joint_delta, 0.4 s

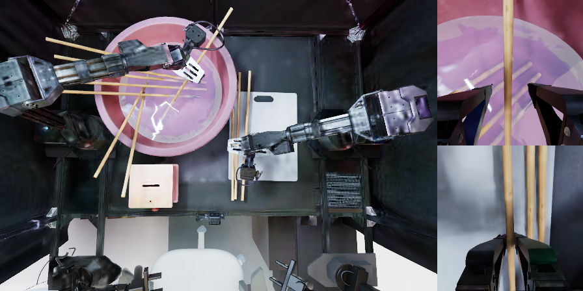R joints 9 10 25 0 53 -75, -56 -119 33, -1 0 -100, 11 99 0, 8. L joints 24 7 13 12 54 -35, 209 87 131, 26 -19 -94, -60 -80 0, 38. Camera -123 -1 862, 9 -2 -100, 0 -100 2

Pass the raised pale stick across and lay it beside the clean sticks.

R500513505500482506492 L500500500500500500501
